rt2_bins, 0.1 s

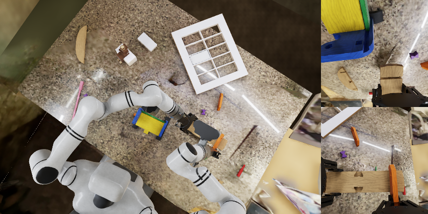R 338 -292 207, 22 -43 -88, -6 -90 43, 10. L 386 -179 141, -6 -65 -75, 100 -8 0, 50. Camera 292 -54 1163, 10 5 -99, 48 -88 1

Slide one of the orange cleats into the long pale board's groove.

0 130 128 128 128 128 128 225 128 128 128 128 128 128 222
